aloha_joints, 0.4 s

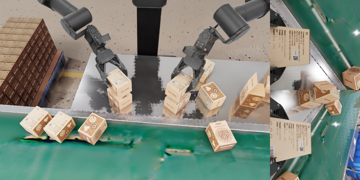R joints -3 -59 28 -131 -52 34 -7, 425 -108 134, 60 56 -57, 68 -73 0, 69. L joints -33 62 -42 -126 82 60 21, 421 166 131, 45 -37 -82, -63 -77 0, 70. Camera 1001 39 859, -60 -7 -80, -10 99 -2
[-0.584, 1.090, -0.733, -2.195, 1.433, 1.051, 0.369, 0.64, -0.046, -1.034, 0.494, -2.284, -0.916, 0.592, -0.128, 0.64]

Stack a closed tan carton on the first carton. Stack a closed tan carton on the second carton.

[-0.554, 1.085, -0.766, -2.174, 1.342, 1.009, 0.314, 0.57, -0.027, -1.011, 0.536, -2.225, -0.836, 0.532, -0.092, 0.57]
